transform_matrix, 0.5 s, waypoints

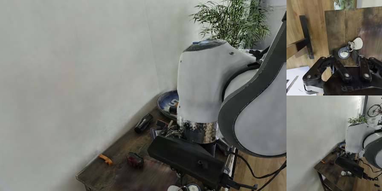R 480 116 23, 1 1 -100, 100 -8 1, 53. Camera 379 434 431, 53 -73 -42, -83 -56 -7
matrix: 0.081 0.997 0.007 0.480 0.997 -0.081 0.008 0.116 0.009 0.006 -1.000 0.023; gripper: 0.053

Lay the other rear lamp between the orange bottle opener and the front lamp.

matrix: -0.080 0.997 0.014 0.493 0.997 0.080 0.005 0.113 0.004 0.014 -1.000 0.088; gripper: 0.060
